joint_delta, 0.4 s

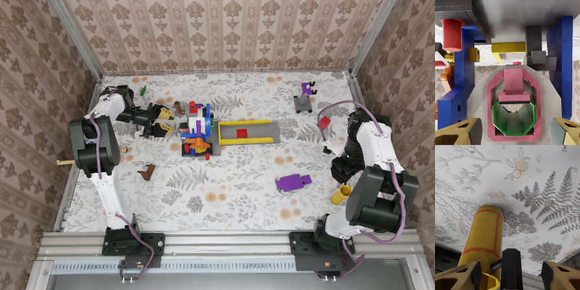R joints -17 84 63 -78 10 -48, 190 -393 110, -21 -13 -97, 52 -85 0, 43. L joints 7 121 91 -64 62 -84, 400 197 116, 4 -88 -47, 100 4 1, 48. Camera -158 1 948, 49 3 -87, 0 -100 -3

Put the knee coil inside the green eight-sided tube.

R500500500500502500457 L500500500500500500501
